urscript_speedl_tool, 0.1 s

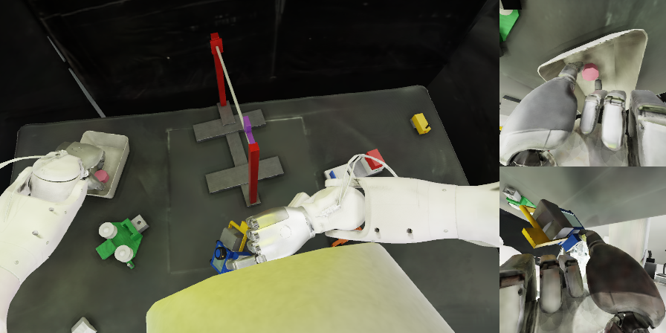R -16 674 104, -62 77 -14, 76 64 10, 32, tips -51 -75 199, -47 -116 199, -27 -77 97, -7 -79 92, 11 -86 82. L -390 777 332, -20 98 -1, -25 -4 97, 40, tips -51 68 197, -50 118 196, -27 78 98, -5 80 94, 13 86 84. Camera 800, 0 91 42, 100 0 0

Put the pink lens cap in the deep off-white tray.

speedl(in_tool([0.000, 0.000, 0.000, 0.00, 0.00, 0.00]), a=5) # right
rq_move(255) # right
set_thumb([0.000, 0.000, 0.000]) # right
set_index([0.000, 0.000, 0.000]) # right
set_middle([0.000, 0.000, 0.000]) # right
set_ring([0.000, 0.000, 0.000]) # right
set_little([0.000, 0.000, 0.000]) # right
speedl(in_tool([-0.005, -0.009, -0.037, 0.00, 0.00, 0.00]), a=5) # left
rq_move(143) # left
set_thumb([0.000, 0.000, 0.000]) # left
set_index([0.000, 0.000, 0.000]) # left
set_middle([0.000, 0.000, 0.000]) # left
set_ring([0.000, 0.000, 0.000]) # left
set_little([0.000, 0.000, 0.000]) # left
